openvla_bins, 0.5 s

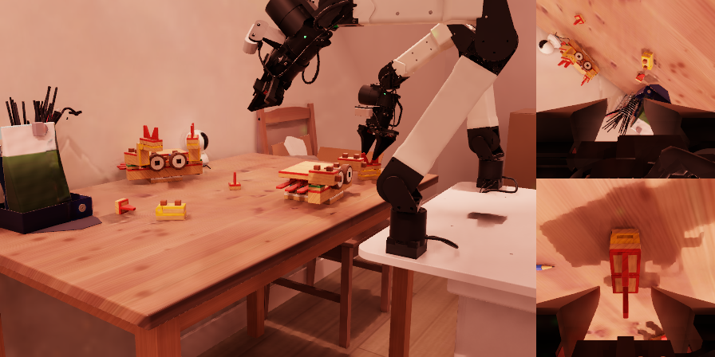R 308 -72 1566, -30 95 6, 41 18 -89, 53. L -23 -154 1010, -55 52 65, -20 68 -71, 45. Camera 334, 0 -98 -21

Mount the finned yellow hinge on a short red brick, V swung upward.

123 144 129 127 128 129 154 128 128 128 128 128 128 133
